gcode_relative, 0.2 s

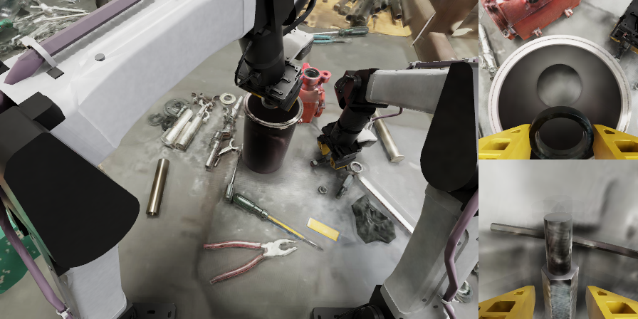R 387 -235 16, -2 0 -100, -93 -37 2, 35. L 377 -42 237, 33 -24 -91, -58 -82 1, 40. Camera 33 21 546, 54 -1 -84, 2 -100 2

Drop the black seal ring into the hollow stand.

T1 G91 G1 X0.0 Y0.0 Z0.0 A0.0 B0.0 C0.0 S36.0
T2 G91 G1 X3.5 Y-4.0 Z-1.2 A-0.1 B0.1 C0.0 S29.4
